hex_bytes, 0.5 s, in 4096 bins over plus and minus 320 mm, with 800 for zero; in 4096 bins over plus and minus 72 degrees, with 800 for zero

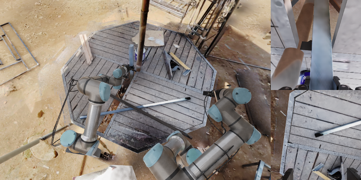R 505 875 459, 5 87 48, -99 -1 13, 87. L -43 1223 973, 37 58 73, -92 9 39, 38. Camera 1298, 0 87 49, 100 0 0

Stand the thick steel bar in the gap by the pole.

80080080080080080000B7F97FC7FA7FC8078034F6
